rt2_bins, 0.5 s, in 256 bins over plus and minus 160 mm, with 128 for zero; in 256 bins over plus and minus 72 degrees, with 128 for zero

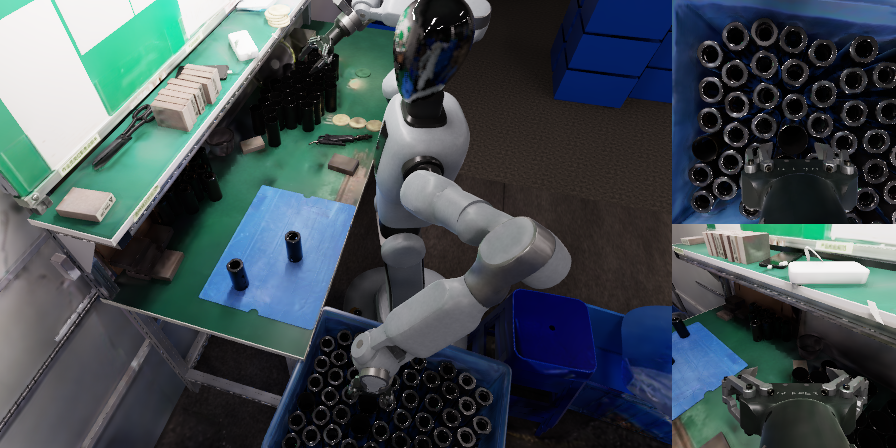R 304 -460 324, 76 32 -57, 38 -92 -1, 102. L 156 570 -21, 0 0 -100, -97 26 0, 65. Camera 257 899 1093, -3 -64 -77, -100 5 0

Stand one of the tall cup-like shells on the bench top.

0 143 172 120 127 128 154 65 128 128 106 127 128 127 180
